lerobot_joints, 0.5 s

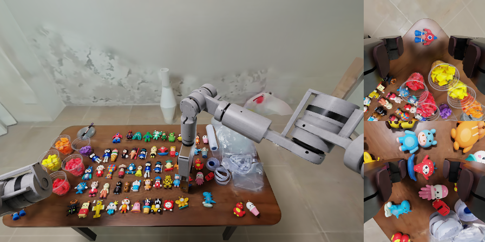R joints -21 104 23 -42 56 92 -26, 484 -20 16, 0 0 -100, 96 -27 0, 86. L joints -129 -80 69 -103 19 143 -98, 357 703 134, -7 7 -99, 72 69 0, 100. Torso joints 314. Base. Camera 60 1 801, 73 0 -68, 0 -100 -1
{"right_j1.pos": -20.9, "right_j2.pos": 103.7, "right_j3.pos": 22.9, "right_j4.pos": -41.7, "right_j5.pos": 56.1, "right_j6.pos": 92.0, "right_j7.pos": -25.7, "right_grip.pos": 85, "left_j1.pos": -128.8, "left_j2.pos": -80.0, "left_j3.pos": 68.7, "left_j4.pos": -102.6, "left_j5.pos": 19.0, "left_j6.pos": 142.6, "left_j7.pos": -98.0, "left_grip.pos": 98, "t1.pos": 314.0, "forward.pos": 0.0, "left.pos": 0.0, "turn_left.pos": 0.0}

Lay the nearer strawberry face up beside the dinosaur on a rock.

{"right_j1.pos": -21.0, "right_j2.pos": 103.7, "right_j3.pos": 22.9, "right_j4.pos": -41.7, "right_j5.pos": 56.0, "right_j6.pos": 92.0, "right_j7.pos": -25.8, "right_grip.pos": 86, "left_j1.pos": -128.8, "left_j2.pos": -80.0, "left_j3.pos": 68.7, "left_j4.pos": -102.6, "left_j5.pos": 19.0, "left_j6.pos": 142.6, "left_j7.pos": -98.0, "left_grip.pos": 98, "t1.pos": 314.0, "forward.pos": 0.2, "left.pos": 0.0, "turn_left.pos": 0.0}
